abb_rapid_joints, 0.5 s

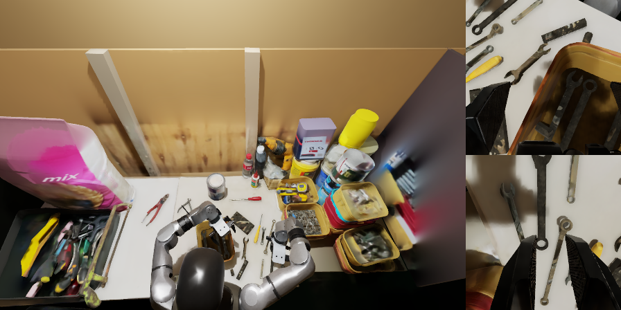R joints -106 -80 119 19 -20 -74 37, 204 -263 119, -18 2 -98, 17 99 -1, 22. L joints -85 31 -67 23 -25 -4 -84, 241 -43 149, -41 -47 -78, -64 76 -12, 82. Camera -50 -61 1051, 66 0 -75, 3 -100 2
T_ROB_R: MoveAbsJ [-106.2,-80.3,119.2,18.9,-20.5,-74.1,37.5], vmax, fine, tool0;
T_ROB_R: g_MoveTo 21.6;
T_ROB_L: MoveAbsJ [-84.8,30.5,-66.7,23.3,-24.6,-3.8,-84.2], vmax, fine, tool0;
T_ROB_L: g_MoveTo 82.2;

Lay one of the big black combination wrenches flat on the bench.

T_ROB_R: g_MoveTo 21.2;
T_ROB_L: MoveAbsJ [-100.7,28.6,-85.4,33.9,-24.6,-14.8,-85.9], vmax, fine, tool0;
